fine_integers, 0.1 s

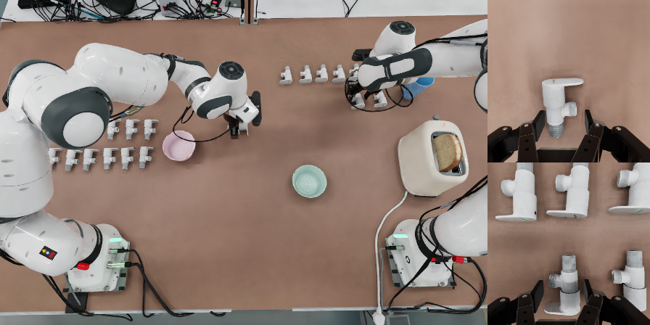R 557 -420 28, -1 -1 -100, 2 -100 1, 58. L 427 74 19, -1 0 -100, -100 -2 1, 58. Camera -88 40 1025, 35 0 -94, -1 -100 -1
55696,-42027,2823,31318,335,-168,5811,42718,7439,1894,22393,-21978,-112,5794

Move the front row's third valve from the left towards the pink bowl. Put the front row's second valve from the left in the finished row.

56452,-41901,2006,31336,366,-103,5833,43116,6968,1587,22386,-21996,-85,5762
